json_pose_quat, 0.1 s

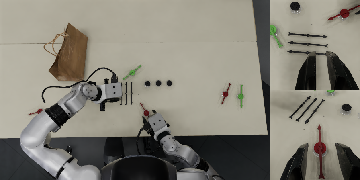R 196 -46 42, 71 41 -58, 50 -87 -1, 37. L 264 69 80, 2 -60 -80, -100 -7 3, 12. Camera 149 7 860, 18 0 -98, -2 -100 0
{"right": {"position": [0.196, -0.046, 0.042], "rotation": [0.120, -0.860, -0.227, -0.442], "gripper": 0.037}, "left": {"position": [0.264, 0.069, 0.080], "rotation": [0.226, 0.699, -0.643, 0.219], "gripper": 0.012}}

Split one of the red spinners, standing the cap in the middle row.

{"right": {"position": [0.197, -0.045, 0.043], "rotation": [0.120, -0.860, -0.226, -0.442], "gripper": 0.038}, "left": {"position": [0.269, 0.070, 0.084], "rotation": [0.221, 0.700, -0.641, 0.224]}}
